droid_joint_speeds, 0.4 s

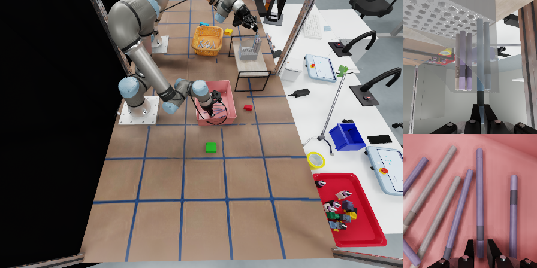R joints 61 -75 135 -158 -77 -55, 484 -422 20, 23 12 -96, 46 -89 0, 17. L joints -89 -126 -87 2 41 -155, 786 50 318, 57 -75 -34, 79 61 0, 7. Camera 420 -1111 979, 0 49 -87, 100 -1 -1

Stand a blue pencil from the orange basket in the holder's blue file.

[0.00, 0.00, 0.00, 0.00, 0.00, 0.00, 0.80, 0.00, 0.00, 0.00, 0.00, 0.00, 0.00, 1.00]
